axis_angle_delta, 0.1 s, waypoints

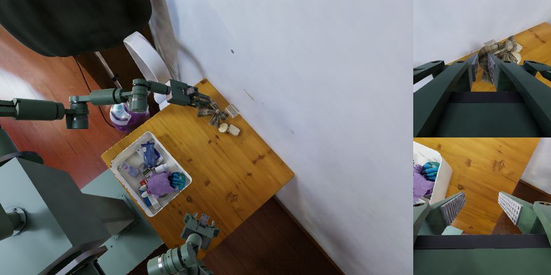R 369 -315 172, 23 11 -97, 42 -91 0, 65. L 717 89 108, 63 -39 -67, -50 -86 3, 18. Camera 391 -299 1239, 18 21 -96, 77 -64 0

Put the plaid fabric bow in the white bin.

right rotation: -0.21 -0.43 -0.88 0.1; gripper: 6.6
left position: -0.2 0.0 5.4; rotation: 0.11 0.56 -0.82 0.4; gripper: 0.0
